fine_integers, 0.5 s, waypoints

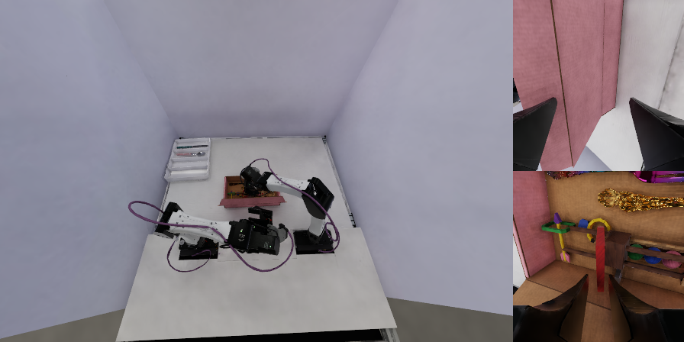R 240 51 86, 34 36 -87, 7 -93 -36, 23. L 57 -6 234, 66 -40 -64, -70 -2 -71, 87. Camera -167 16 957, 54 -3 -84, -3 -100 1
24043,5070,8598,-27266,-80,-4954,2280,5684,-607,23357,-17097,19941,-11737,8680

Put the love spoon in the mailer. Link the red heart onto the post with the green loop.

24043,5070,8598,-27266,-80,-4954,0,5685,-600,23344,-17090,19945,-11732,8767
